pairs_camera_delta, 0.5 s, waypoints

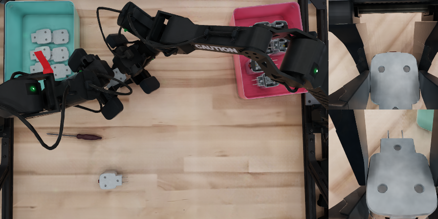R -128 -89 677, -67 51 54, -60 -80 1, 42. L -135 -85 646, 51 -34 79, 58 82 -2, 41. Camera 700, 2 -4 -100

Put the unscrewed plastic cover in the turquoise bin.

R: position x=+0 y=+0 z=+0 rotation rx=+0.0 ry=-0.1 rz=+0.2 grip=-7 | L: position x=-24 y=+9 z=-57 rotation rx=+0.1 ry=+0.2 rz=-0.3 grip=-7
